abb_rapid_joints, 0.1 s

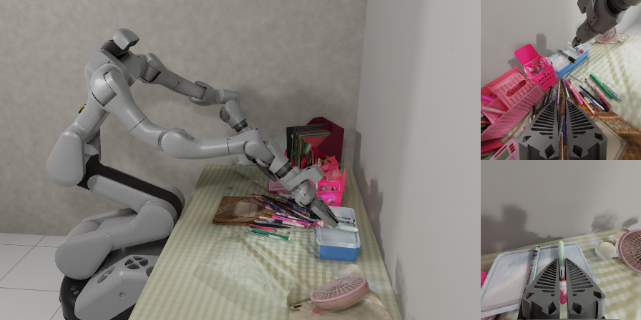R joints -9 -4 -8 -58 26 -48 -28, 810 -267 110, 70 -18 -69, -25 -97 0, 14. L joints 3 44 58 -115 -76 60 34, 601 21 156, 60 -31 -74, -64 -74 -21, 19. Camera 634 -1767 880, -9 93 -34, 99 10 0
T_ROB_R: MoveAbsJ [-9.2,-3.5,-7.7,-57.8,26.5,-48.2,-28.2], vmax, fine, tool0;
T_ROB_R: g_MoveTo 13.9;
T_ROB_L: MoveAbsJ [3.2,43.7,58.3,-114.8,-76.1,59.9,33.7], vmax, fine, tool0;
T_ROB_L: g_MoveTo 19.2;

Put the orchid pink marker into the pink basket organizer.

T_ROB_R: MoveAbsJ [-9.1,-3.6,-7.9,-58.0,26.4,-47.8,-27.8], vmax, fine, tool0;
T_ROB_R: g_MoveTo 0.0;
T_ROB_L: MoveAbsJ [14.9,39.1,51.1,-110.7,-88.5,49.4,44.7], vmax, fine, tool0;
T_ROB_L: g_MoveTo 20.2;
